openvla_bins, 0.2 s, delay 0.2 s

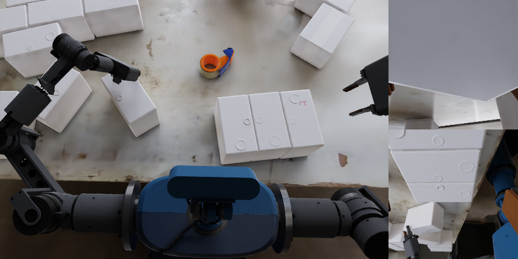R 440 -80 809, -49 32 81, 6 94 -33, 68. L -242 -223 1083, 21 -12 97, -89 -44 14, 68. Camera 1100, 1 -33 -94

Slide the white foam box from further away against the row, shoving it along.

128 128 128 128 128 128 254 133 136 125 126 130 132 255
